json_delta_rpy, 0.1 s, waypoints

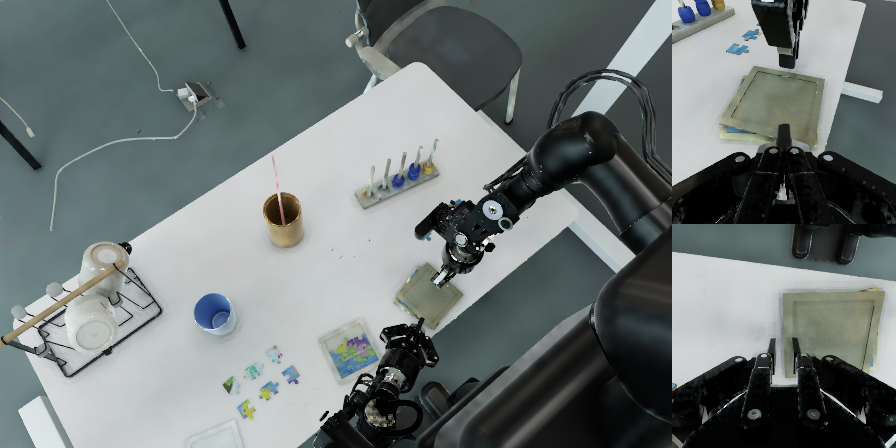R 278 -169 39, 0 0 -100, -12 99 0, 19. L 231 -45 44, 34 -80 -49, -92 -39 0, 0. Camera 157 236 1108, 32 -24 -92, -60 -80 0

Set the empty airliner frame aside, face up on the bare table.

{"right": {"position": {"x": -5.7, "y": 4.0, "z": -8.1}, "rotation": {"roll": -0.3, "pitch": 0.6, "yaw": 0.0}}, "left": {"position": {"x": 0.0, "y": -0.5, "z": 0.0}, "rotation": {"roll": 0.0, "pitch": 0.0, "yaw": 0.1}}}
